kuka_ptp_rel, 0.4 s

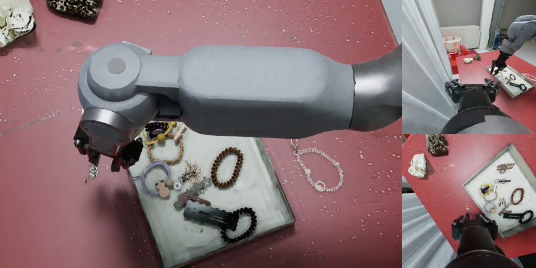R joints -12 85 -52 80 150 12 77, 400 141 61, 1 18 -98, -53 -84 -16, 22. L joints 129 -71 -74 -136 -27 30 31, 300 345 213, 78 -21 -59, -27 -96 -2, 102. Camera 109 69 1021, 30 -8 -95, -26 -97 0

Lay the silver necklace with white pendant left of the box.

R: PTP_REL {A1 -2.31, A2 -6.53, A3 1.50, A4 8.42, A5 -1.17, A6 16.41, A7 3.85}
R: GRIP(20.8)
